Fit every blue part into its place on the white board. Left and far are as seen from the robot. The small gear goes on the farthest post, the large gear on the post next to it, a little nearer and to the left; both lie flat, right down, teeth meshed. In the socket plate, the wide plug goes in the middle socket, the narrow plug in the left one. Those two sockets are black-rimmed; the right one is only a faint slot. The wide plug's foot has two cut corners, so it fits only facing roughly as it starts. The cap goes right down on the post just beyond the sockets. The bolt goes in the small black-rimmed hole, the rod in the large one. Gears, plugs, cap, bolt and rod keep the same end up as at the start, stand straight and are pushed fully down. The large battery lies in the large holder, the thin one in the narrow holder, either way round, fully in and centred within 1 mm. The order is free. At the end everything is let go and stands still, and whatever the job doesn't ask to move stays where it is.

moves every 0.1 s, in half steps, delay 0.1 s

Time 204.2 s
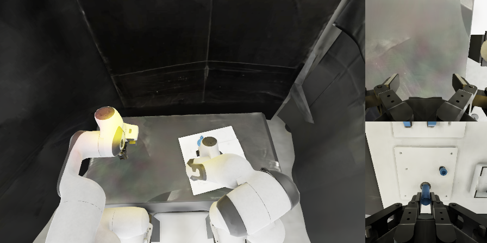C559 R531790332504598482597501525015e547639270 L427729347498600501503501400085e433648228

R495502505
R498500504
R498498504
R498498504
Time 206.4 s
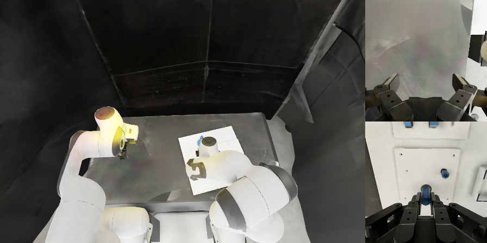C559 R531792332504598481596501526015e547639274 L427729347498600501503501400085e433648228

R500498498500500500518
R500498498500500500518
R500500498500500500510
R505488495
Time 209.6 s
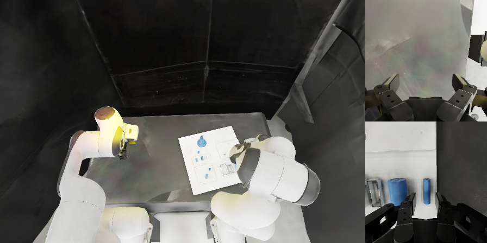C559 R594795349500600499598501521032e564641289 L427729347498600501503501400085e433648228

R503492492
R499492494
R495492493
R493492493
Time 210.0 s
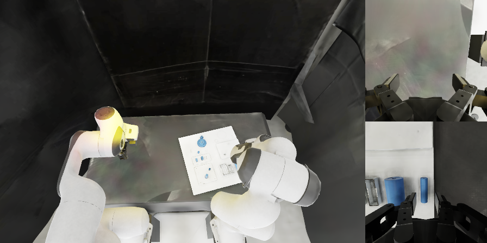C559 R595794349500600499598500522032e564641288 L427729347498600501503501400085e433648228

R495494495
R494496497
R496500500
hold
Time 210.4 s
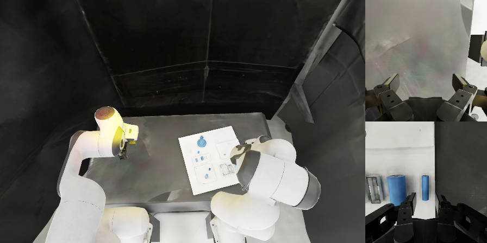C559 R594793348500600500598500522032e563641286 L427729347498600501503501400085e433648228

R498502502
R500502502
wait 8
R502510502
R502518502
R502518502
R502524504
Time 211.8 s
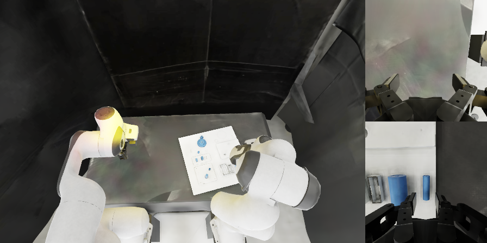C559 R594793348500600500598500522032e563641287 L427729347498600501503501400085e433648228

R502528504
R502530504
R502528504
R502526504
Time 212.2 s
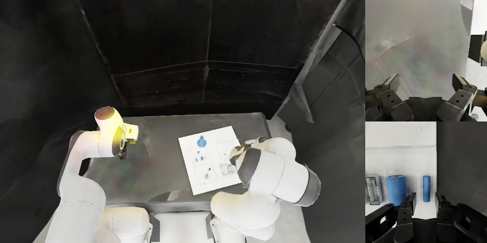C559 R594796348500600500598500522032e565641289 L427729347498600501503501400085e433648228

R503524506
R503518506
R503514508
R503512508
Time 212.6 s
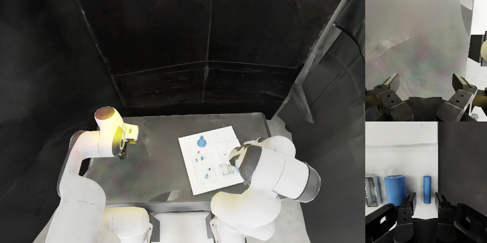C559 R594798347500600500598500522032e566642291 L427729347498600501503501400085e433648228

R503510508
R503508506
R503508506
R503508506
R502508504
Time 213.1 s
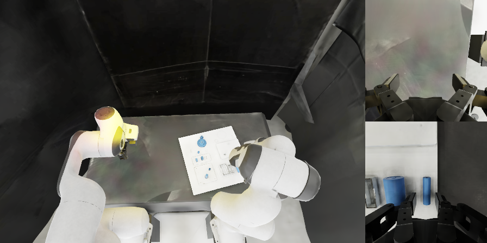C559 R594798348500600500598500522032e566642292 L427729347498600501503501400085e433648228

R502506502
hold
hold
hold
